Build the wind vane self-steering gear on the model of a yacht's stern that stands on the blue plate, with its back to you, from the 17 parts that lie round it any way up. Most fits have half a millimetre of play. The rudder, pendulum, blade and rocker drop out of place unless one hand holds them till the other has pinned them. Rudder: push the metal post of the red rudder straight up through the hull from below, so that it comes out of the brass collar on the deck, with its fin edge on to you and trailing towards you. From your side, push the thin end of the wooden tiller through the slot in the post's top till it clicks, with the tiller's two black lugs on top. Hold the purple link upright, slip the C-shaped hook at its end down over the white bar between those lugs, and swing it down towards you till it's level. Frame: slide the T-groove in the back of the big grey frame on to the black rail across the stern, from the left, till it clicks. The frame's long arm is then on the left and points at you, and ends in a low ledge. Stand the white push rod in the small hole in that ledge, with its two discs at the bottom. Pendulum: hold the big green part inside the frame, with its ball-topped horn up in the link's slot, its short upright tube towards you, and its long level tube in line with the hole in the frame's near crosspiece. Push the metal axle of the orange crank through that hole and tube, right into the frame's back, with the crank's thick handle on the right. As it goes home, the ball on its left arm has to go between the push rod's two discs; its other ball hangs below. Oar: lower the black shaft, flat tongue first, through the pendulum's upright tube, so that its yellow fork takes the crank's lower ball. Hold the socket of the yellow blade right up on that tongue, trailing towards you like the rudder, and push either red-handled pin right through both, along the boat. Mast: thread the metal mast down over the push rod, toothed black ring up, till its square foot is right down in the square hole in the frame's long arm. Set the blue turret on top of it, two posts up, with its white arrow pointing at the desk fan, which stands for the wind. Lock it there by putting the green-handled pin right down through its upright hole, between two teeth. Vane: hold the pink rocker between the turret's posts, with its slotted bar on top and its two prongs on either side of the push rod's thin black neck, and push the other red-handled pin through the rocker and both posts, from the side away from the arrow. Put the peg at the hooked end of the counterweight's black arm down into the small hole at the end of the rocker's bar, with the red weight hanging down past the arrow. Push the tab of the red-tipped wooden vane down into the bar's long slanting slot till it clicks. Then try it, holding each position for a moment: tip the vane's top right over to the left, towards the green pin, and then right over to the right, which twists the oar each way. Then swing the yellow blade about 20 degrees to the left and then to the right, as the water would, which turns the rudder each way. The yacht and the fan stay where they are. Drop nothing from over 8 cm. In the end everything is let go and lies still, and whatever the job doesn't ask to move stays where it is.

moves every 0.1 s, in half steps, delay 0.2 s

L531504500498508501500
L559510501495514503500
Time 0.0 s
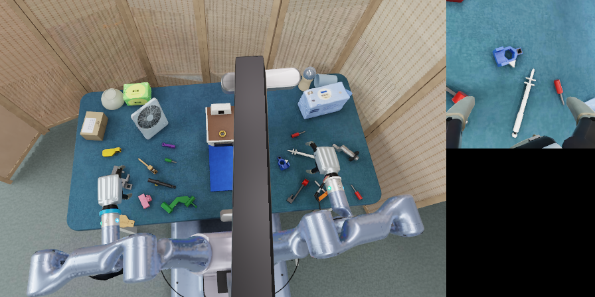C568 R587773350464587533497464593099e626699277 L406765323521585548479457587098e385699247

L573512500496518500500
L571514501495520499500
L572516503492522502500
L573516505492522502500
L573518505492524502500
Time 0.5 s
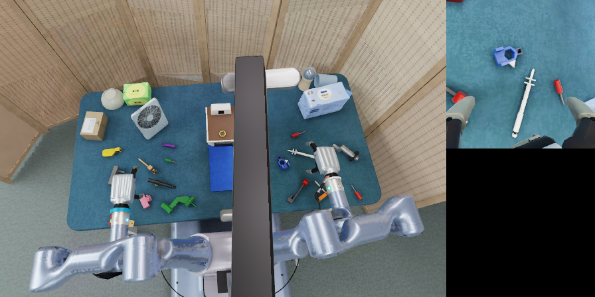C568 R587773350464587533497464593099e626699277 L420768323525588541491460591098e385701250

L572520503492526502500
L565516503492524502500
L563516504492526502500
L569518505490528503500
L553514503493522504500
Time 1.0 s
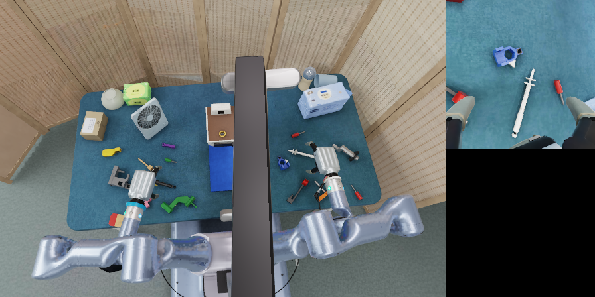C568 R587773350464587533497464593099e626699277 L437772325529591529512466593098e385702258

L553514503492524502500
L563520504490528503500
L549514503493522504500
L549512503493524504489
L561516505491530505489
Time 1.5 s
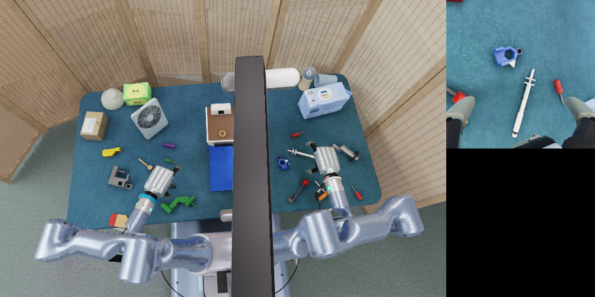C568 R587773350464587533497464593099e626699277 L452777326532594516534473590098e386701268

L547512504493522504500
L547512504493522504491
L560518503490528503491
L547510504495522503500
L545512505493522504491
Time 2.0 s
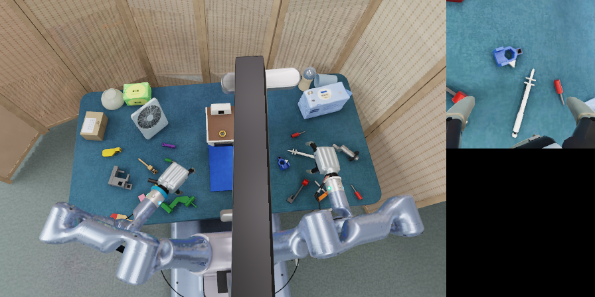C568 R587773350464587533497464593099e626699277 L465780326530595502553481582082e390699279

L560518506490528506491
L548512506495522503500
L548512501495522503492
L559518504491528505492
L551510504493524504500
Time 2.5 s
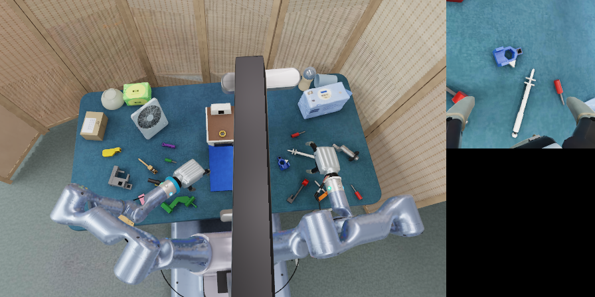C568 R587773350464587533497464593099e626699277 L478784327526596490569488571068e396697292

L549512503496524505496
L560518503491528505500
L554512505495524503500
L551514504496524505500
L560520503494526506500
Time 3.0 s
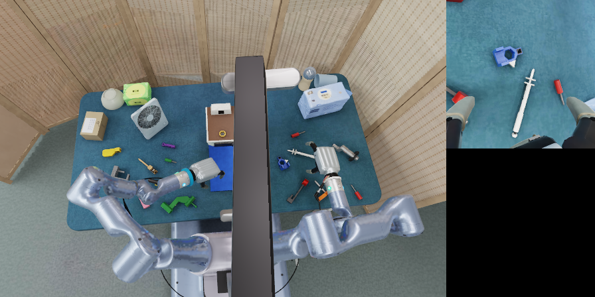C568 R587773350464587533497464593099e626699277 L491787328520595478583495555057e407696304

L558516502496524505500
L559518501496524505500
L562524502496526505500
L567522502498528504500
L566524500498524504500
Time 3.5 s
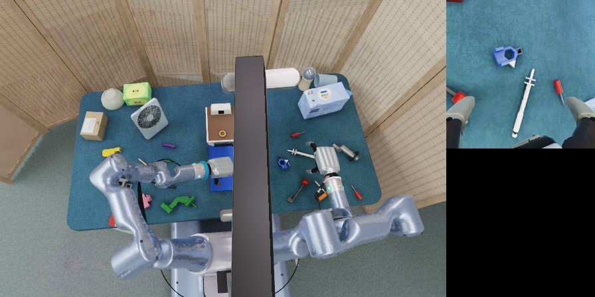C568 R587773350464587533497464593099e626699277 L506791330512594468592501539057e423696314

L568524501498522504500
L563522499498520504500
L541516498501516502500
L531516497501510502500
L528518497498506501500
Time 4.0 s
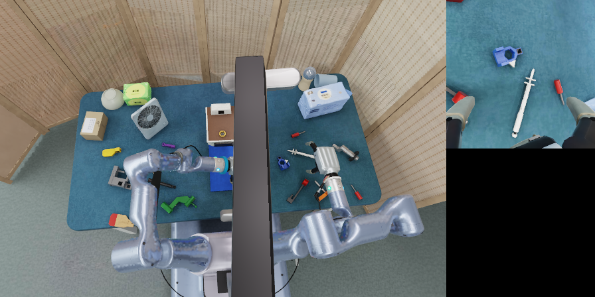C568 R587773350464587533497464593099e626699277 L522797331504593463597505522057e445698319

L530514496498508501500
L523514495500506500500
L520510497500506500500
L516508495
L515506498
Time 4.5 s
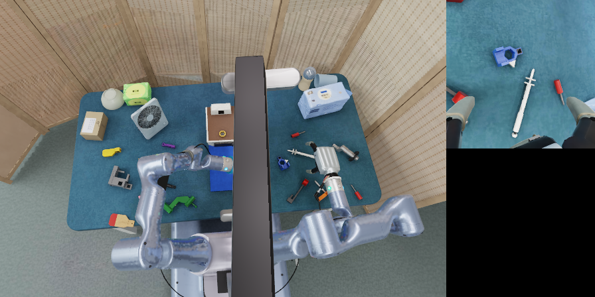C568 R587773350464587533497464593099e626699277 L528800330501592462598506517057e453703318

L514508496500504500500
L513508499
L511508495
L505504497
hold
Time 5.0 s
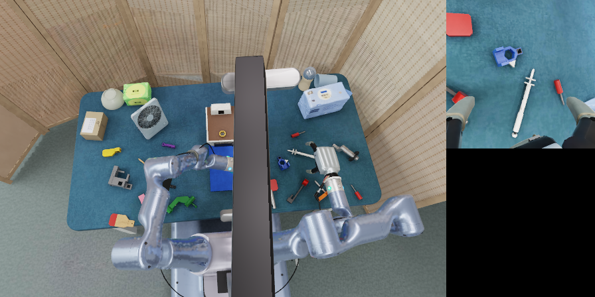C568 R587773350464587533497464593099e626699277 L531802330500592462599506515057e457705317

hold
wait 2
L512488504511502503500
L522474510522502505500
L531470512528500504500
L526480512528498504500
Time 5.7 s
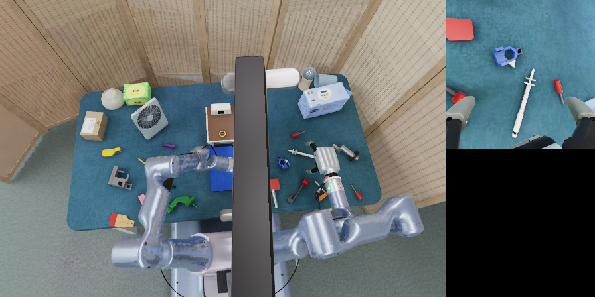C568 R587773350464587533497464593099e626699277 L533801330498595468599506513057e458704317

L525496503514496503500
L523506503
L522512501503500501500
L521510499
L516508500503500501500
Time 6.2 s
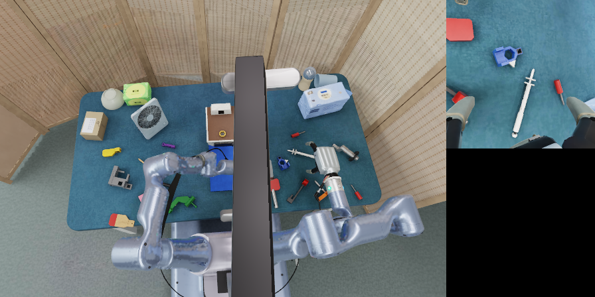C568 R587773350464587533497464593099e626699277 L540799332496599484599507514057e457702318

L513506502
L513506499
L513508502503500501500
L512508500
L508504498
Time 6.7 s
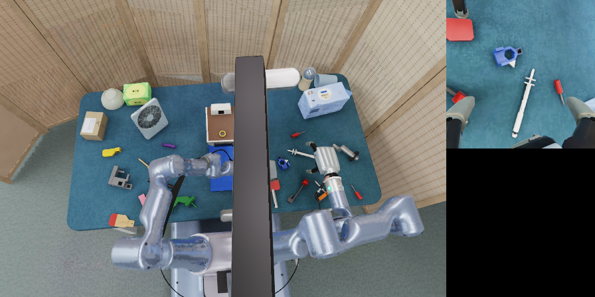C568 R587773350464587533497464593099e626699277 L544800333496599485599506514057e460704317

L504500500
hold
hold
hold
hold
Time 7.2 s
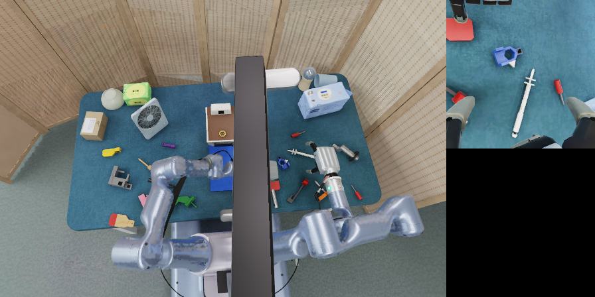C568 R587773350464587533497464593099e626699277 L545801333495599487599507513057e462705316

L525508503
L546514507
L551516504
L539518499504502500500
L531518500
L524516497
L514510501
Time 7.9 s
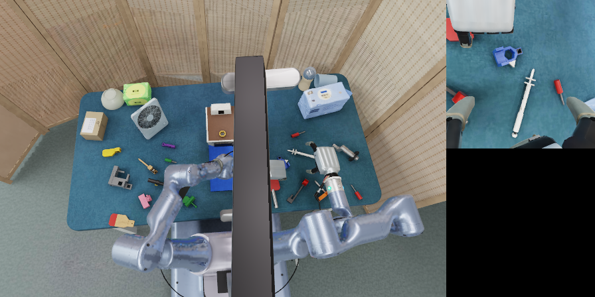C568 R587773350464587533497464593099e626699277 L555805334496599487599506515057e472709312

L505512497
L501514497
L500516496
L500514496
L498512497
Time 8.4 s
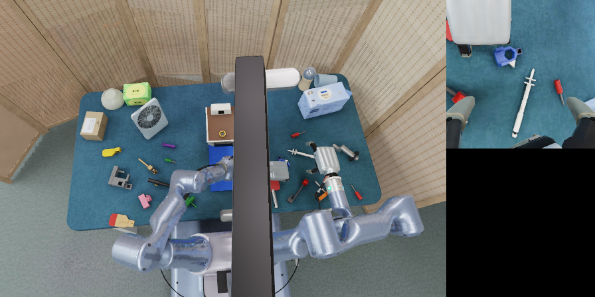C568 R587773350464587533497464593099e626699277 L557807334496599487599506515057e476713308

L498514497
L499510498
L499506498500502500460
L500502500500500500460
L500500500500500500465
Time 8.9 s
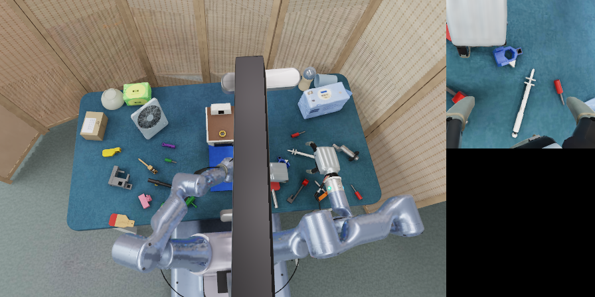C568 R587773350464587533497464593099e626699277 L557811334496599487599506515049e477716306

L497500499500500500465
L498500501500500500465
hold
hold
hold
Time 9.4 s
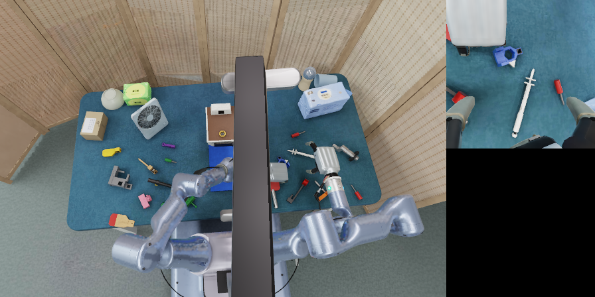C568 R587773350464587533497464593099e626699277 L557811334496599487599506515041e477716307

hold
R471502494490504503500 L489486497
R442504489481506507500 L478470495
R427500488479506512500 L475462501
R438506491479506512500 L459462506
R442514493478508514500 L442466500
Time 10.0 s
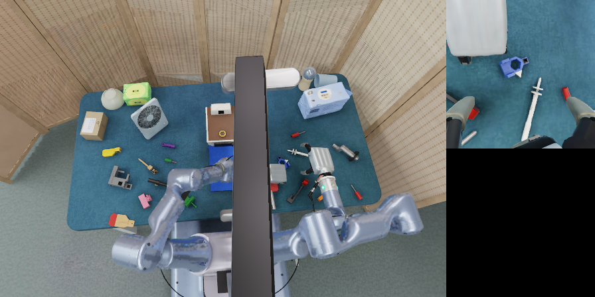C568 R580774349463589527501472596099e625699279 L554808332495599488599506513041e472712310

R446516495477508512500 L439468500
R447524502477508512500 L437474501
R452534510477506512500 L432480499
R453536512477506512500 L428482501
R453530512478506511500 L429486503499494498490
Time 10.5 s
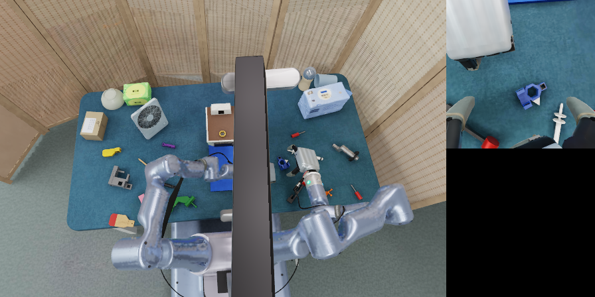C568 R567779347457589511509492599099e622702287 L540801331495599488599506513041e454705317

R449522512478508511500 L428490501502490496490
R449518512477508509500 L430490500502488496490
R446508507476508510493 L429490499498482497490
R445502503477506512493 L427490502501482495490
R446498500478506511500 L428494497499480494490
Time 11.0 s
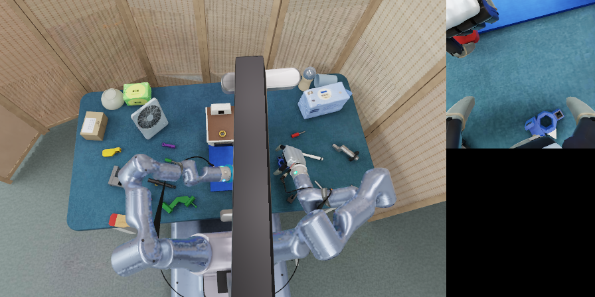C568 R555785350449586496516514598099e615704299 L522798330498600491598504518041e433705316

R451494492477506509487 L428492501503480493490
R453490489477508509486 L428490501502478492490
R454488486477508509495 L427492502502480492490
R459488478477506509483 L427494502505480492490
R463488473477508509482 L426492505508480493490
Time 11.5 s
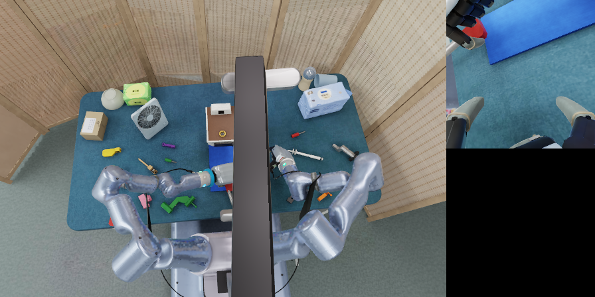C568 R543785348441579483520535591080e607700310 L505796329504600493594498533041e414707306

R465488472479508508500 L428492504505480492490
R461492479480508510488 L426490505505482492490
R463498485478508511486 L426492505508484493490
R462502488477508509495 L427492507508484493490
R457504491477508509489 L427490507506486494490
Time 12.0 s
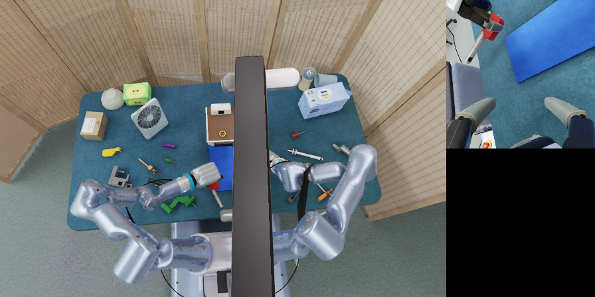C568 R533783341434569472522554581050e602696315 L487794330512599499587490548041e401706295

R454506493476508510488 L425490511507488496490
R456506494477508512500 L430490512505488497490
R447508494473510514494 L460494508503494498490
R436510492469510514493 L486498504
R428510490465512516500
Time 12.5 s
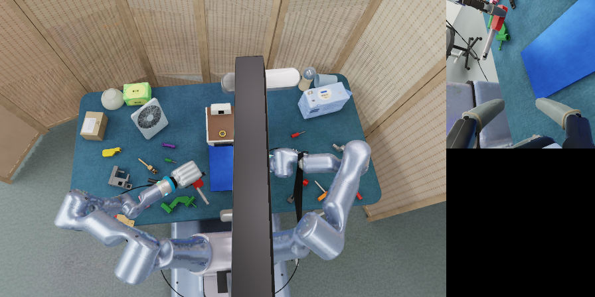C568 R523784339426557464522572566032e596696319 L470792331517599504581484557041e394703288

R426512489465512516500
R424512487466512514500
R422512487469512514500
R443510488478508511500
R445510487479506508500
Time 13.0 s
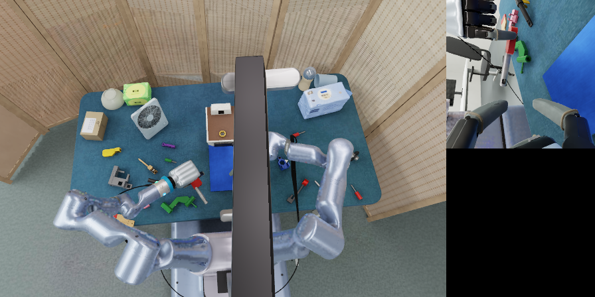C568 R508787337417538458518588543027e587702322 L469792332517598505581483556041e394703288

R436512487479506508500
R432510485480508510500
R455508488487506506500
R465506489490502503500
R466506490492502502500
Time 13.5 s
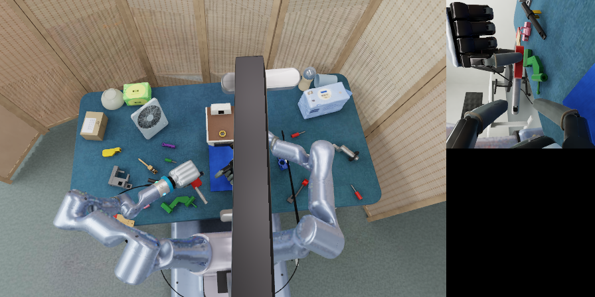C568 R492790334412522458513596524027e575710324 L469792332517598505581483556041e394703288

R468506489494502501500
R473504491497500502500
R479504492497500502500
R482502494
R484502496497502502500
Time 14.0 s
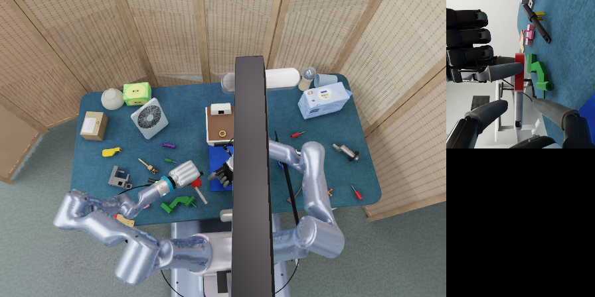C568 R485791332411518458511598519027e569712324 L469792332517598505581483556041e394703288

R484502496
R484502496
R484500496497500502500
R489500497
R496500498
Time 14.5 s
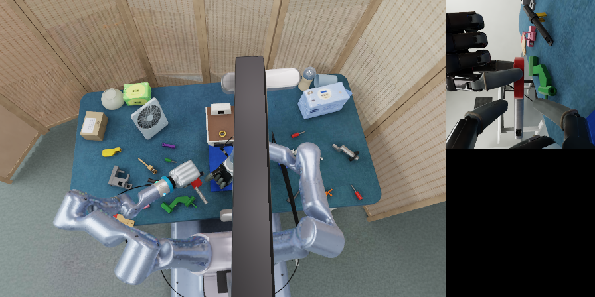C568 R481792331411517459510598517027e566714324 L469792332517598505581483556041e394703288

hold
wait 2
R486502492502502499514
R478506487502504499514
R475506482502500499506
R487506489
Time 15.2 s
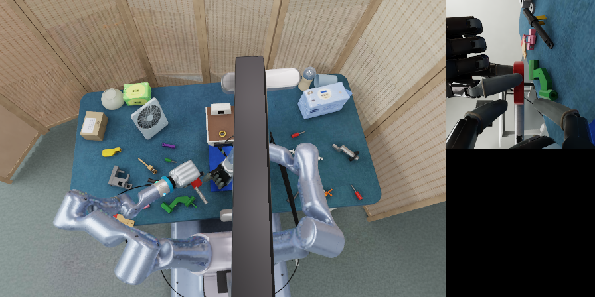C568 R479792330410516461511598516029e565714323 L469792332517598505581483556041e394703288

R486504492
R488504496
R487504494
R491502496
R490502495
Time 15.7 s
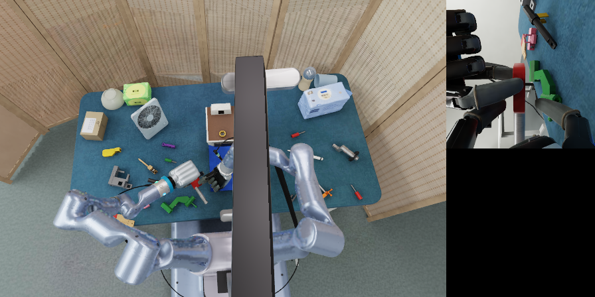C568 R475793328410517461511598516031e561715323 L469792332517598505581483556041e394703288

R488504496
R491502496
R496502500503500501465
R498500501503500501465
R500500500500500500494
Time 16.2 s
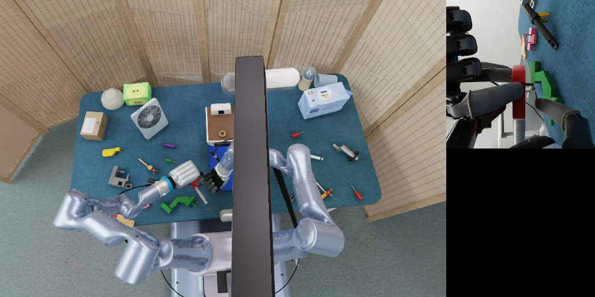C568 R473794327410517461511598516022e559715323 L469792332517598505581483556041e394703288

R502502499500500500494
R503502501500500500494
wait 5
L501498502500500500532
L501498502500500500532
L500498500500500500524
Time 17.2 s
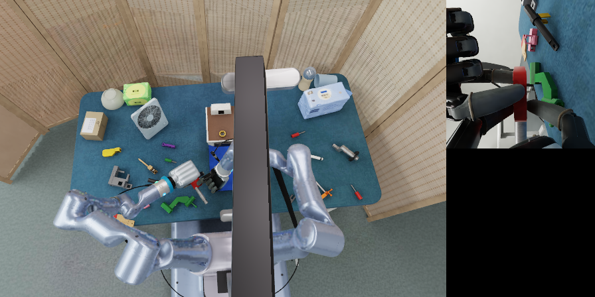C568 R472793327410517461511598517011e560715323 L469792332517598505581483556042e394703288

R497498499 L498500501500500500507
R496498500
R497498499
R497498499
R497498499 L497490499
